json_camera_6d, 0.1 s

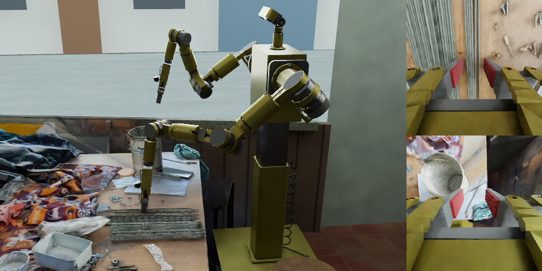R -232 -190 2231, -25 91 33, -2 -34 94, 40. L -250 305 1808, -13 93 34, -2 -34 94, 39. Camera 926, 0 -94 -34
{"right": {"position": [-0.232, -0.190, 2.231], "rotation": [-0.968, -0.229, -0.104, -0.020, -0.343, 0.939], "gripper": 0.040}, "left": {"position": [-0.250, 0.305, 1.808], "rotation": [-0.992, -0.114, -0.059, -0.017, -0.343, 0.939], "gripper": 0.039}}

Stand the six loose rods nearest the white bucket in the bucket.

{"right": {"position": [-0.232, -0.189, 2.231], "rotation": [-0.968, -0.229, -0.104, -0.019, -0.343, 0.939], "gripper": 0.041}, "left": {"position": [-0.252, 0.309, 1.809], "rotation": [-0.991, -0.120, -0.055, -0.011, -0.347, 0.938], "gripper": 0.041}}
